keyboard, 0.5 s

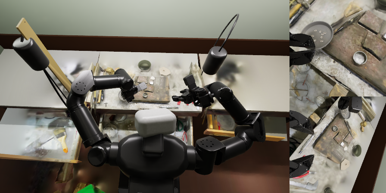R 198 912 538, -36 76 55, 84 -1 55, 58. L -142 1072 592, -13 95 30, 48 32 -82, 4. Camera 1151, -1 87 50, 100 1 0

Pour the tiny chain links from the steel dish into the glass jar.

L> d75 r54 w3 k3 q2 l5 x4
